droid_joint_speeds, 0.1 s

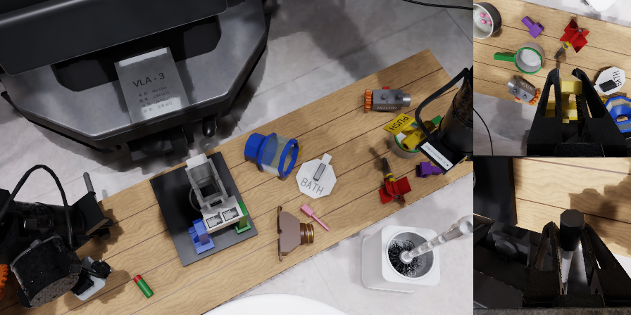R joints 24 118 -38 -36 2 5, 222 -147 213, -4 34 -94, 20 -92 -34, 17. L joints -1 90 -49 -1 8 -18, 323 347 336, 10 14 -98, 31 -94 -10, 12. Camera 427 4 912, -33 12 -94, 34 94 0

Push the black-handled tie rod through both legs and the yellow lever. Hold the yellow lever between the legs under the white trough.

[-0.20, -0.02, 0.10, -0.25, 0.47, 1.00, 1.00, -0.97, 0.21, 0.05, -0.70, 0.94, 0.04, 1.00]
